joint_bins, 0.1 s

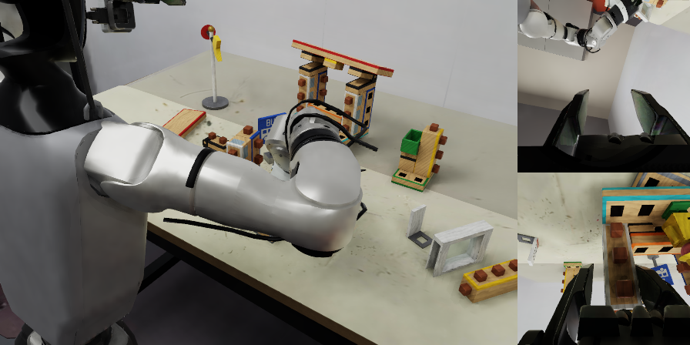R joints -48 -81 35 -23 -58 -44 45, 296 -166 107, 60 12 -79, -13 99 5, 43. L joints -104 80 -48 7 83 -60 65, 231 46 372, -4 -97 -26, 97 3 -25, 49. Camera -253 -467 541, 67 49 -55, 59 -81 0

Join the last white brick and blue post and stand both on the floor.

130 114 122 120 140 131 127 139 128 128 128 128 128 128 128 155
